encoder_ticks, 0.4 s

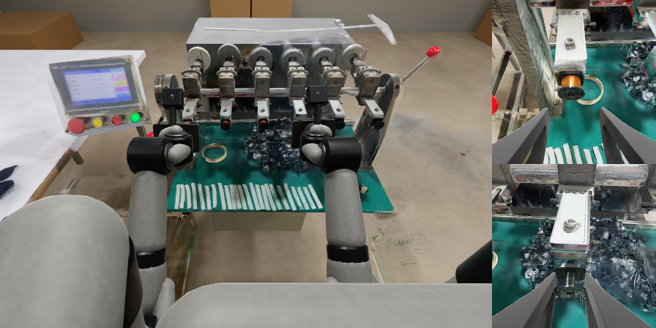R joints 14 -9 -17 -134 -19 60 -2, 593 -95 234, 91 6 -42, 6 -100 0, 23. L joints 11 10 4 -141 11 67 3, 569 216 234, 88 0 -48, -1 -100 0, 44. Torso joints 629. Base. Camera 63 58 629, 70 0 -71, 0 -100 0
2209,1949,1852,523,1828,2734,2025,23,2170,2160,2093,442,2169,2805,2081,44,629,0,0,2048

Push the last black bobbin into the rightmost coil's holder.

2201,1917,1853,552,1821,2725,2048,18,2170,2160,2093,442,2169,2805,2081,44,629,0,0,2048
